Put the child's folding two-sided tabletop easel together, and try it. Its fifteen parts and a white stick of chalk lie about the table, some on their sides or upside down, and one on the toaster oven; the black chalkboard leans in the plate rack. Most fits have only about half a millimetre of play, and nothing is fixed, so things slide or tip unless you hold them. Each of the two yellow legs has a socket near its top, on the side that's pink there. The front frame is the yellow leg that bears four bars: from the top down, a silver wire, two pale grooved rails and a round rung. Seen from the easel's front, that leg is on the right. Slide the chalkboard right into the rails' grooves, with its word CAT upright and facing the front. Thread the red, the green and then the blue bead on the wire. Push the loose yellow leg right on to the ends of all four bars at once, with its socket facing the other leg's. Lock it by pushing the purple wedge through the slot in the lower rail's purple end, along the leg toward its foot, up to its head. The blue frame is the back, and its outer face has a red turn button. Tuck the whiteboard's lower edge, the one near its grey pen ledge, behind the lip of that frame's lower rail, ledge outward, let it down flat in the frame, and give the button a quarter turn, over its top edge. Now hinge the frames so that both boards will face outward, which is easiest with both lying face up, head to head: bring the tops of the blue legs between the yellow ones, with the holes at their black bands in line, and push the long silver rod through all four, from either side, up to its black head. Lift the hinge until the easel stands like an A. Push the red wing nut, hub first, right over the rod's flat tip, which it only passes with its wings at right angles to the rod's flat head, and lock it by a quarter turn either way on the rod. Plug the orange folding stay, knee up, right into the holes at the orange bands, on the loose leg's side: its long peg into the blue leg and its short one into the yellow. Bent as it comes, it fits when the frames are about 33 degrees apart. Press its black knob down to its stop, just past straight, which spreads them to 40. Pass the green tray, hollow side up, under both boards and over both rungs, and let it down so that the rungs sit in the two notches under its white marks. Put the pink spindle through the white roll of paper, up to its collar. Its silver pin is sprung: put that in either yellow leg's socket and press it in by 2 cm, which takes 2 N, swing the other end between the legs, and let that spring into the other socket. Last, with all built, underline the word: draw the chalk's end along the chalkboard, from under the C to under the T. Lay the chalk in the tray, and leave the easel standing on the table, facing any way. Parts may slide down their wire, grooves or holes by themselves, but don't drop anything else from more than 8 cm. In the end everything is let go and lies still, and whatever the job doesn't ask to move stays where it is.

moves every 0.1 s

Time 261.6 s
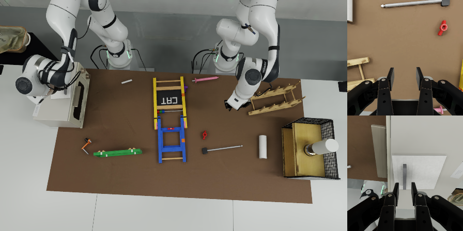C575 R344801372497594534400500491025e393722457 L583811346499599489400499495042e601723470

L543486525504503499500
L535490521503503499500
L535488522503503499500
L537488523504503498500
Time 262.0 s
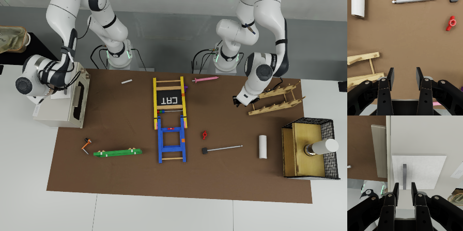C575 R344801372497594534400500491025e393722457 L593807350499600491400498495042e604724475

L542486525504503498500
L533489520504502498500
L534487520504502499500
L537485521504503499500
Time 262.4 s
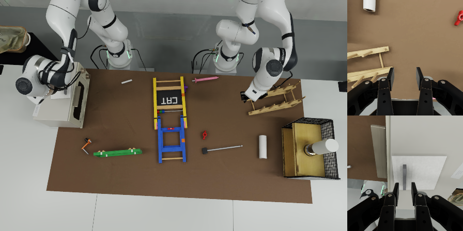C575 R343801372497594534400500491025e393722457 L602803355499600493400499495042e605725480

L543483522505503499500
L534486518504503499500
L535485518504503499500
L534486518504503498500
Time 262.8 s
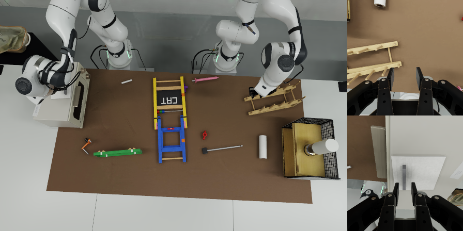C575 R343801372497594534400500491025e393722456 L612799360498600495400498495042e607726483

L534486518504503498500
L532487516504502498500
L524490513504502499500
L521492512504502499500
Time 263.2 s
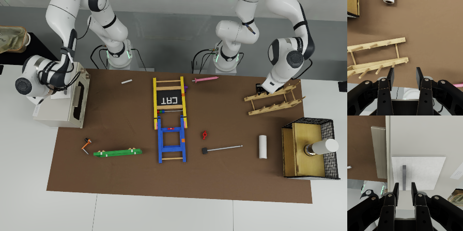C575 R343801371497594534400500492025e393722456 L619795363499600496400499495042e607726485

L519493511504503499500
L519494510504503498500
L518494510503503498500
L516494509503502499500
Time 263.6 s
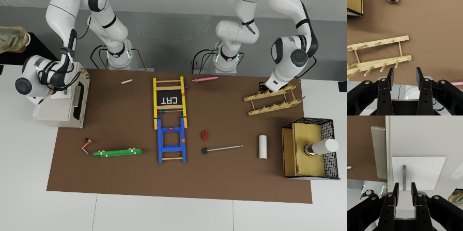C575 R343801371497594534400500492025e393722456 L622794365499600497400499495042e607726485

L515495509503502499500
L515495510503502499500
L515495509503503499500
L513496508503503499500
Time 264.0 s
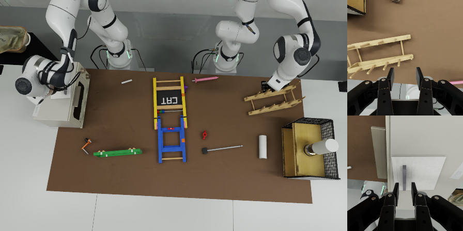C575 R343801371497594534400500492025e393722456 L625792366499600497400499495042e607727486

L510497507503503499500
L508498507503502499500
L507499506503502499500
L506499504503502499500
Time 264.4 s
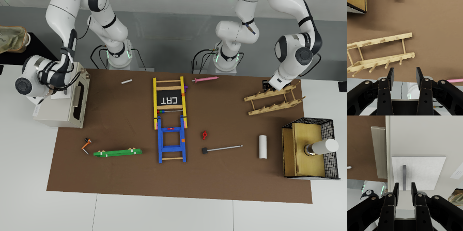C575 R343801371497594534400500492025e393722456 L626792367499600499400499496042e607727486

L504500502
L502500500
hold
L500501498
